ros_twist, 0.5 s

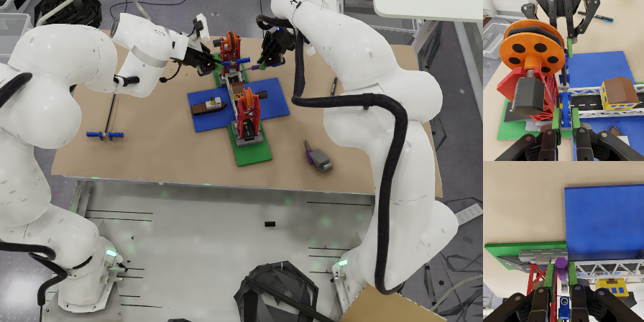R 617 -86 83, -14 48 -87, -96 -28 0, 15. L 577 56 116, 21 -74 -64, -96 -28 0, 12. Camera -224 -27 1051, 44 0 -90, 4 -100 2

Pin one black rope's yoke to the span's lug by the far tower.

right_twist: {linear: {x: 0.000, y: 0.000, z: 0.000}, angular: {x: 0.00, y: 0.00, z: 0.00}}
right_gripper: {position: 0.000}
left_twist: {linear: {x: -0.002, y: 0.004, z: -0.027}, angular: {x: 0.00, y: 0.00, z: 0.00}}
left_gripper: {position: 0.000}
